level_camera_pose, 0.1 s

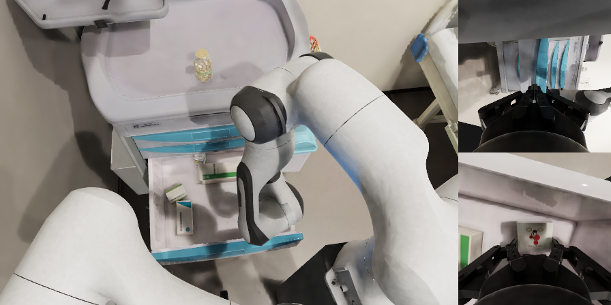R 98 1123 362, 0 100 0, 35 0 -94, 65. L -13 1070 84, -13 19 97, -3 -98 19, 1. Camera 769, 0 88 47, 100 0 0
R524781340500600500535500406065 L497768271487519597497402519001

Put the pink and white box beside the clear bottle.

R524757341500600499533499406025 L497768271487519597497402519000
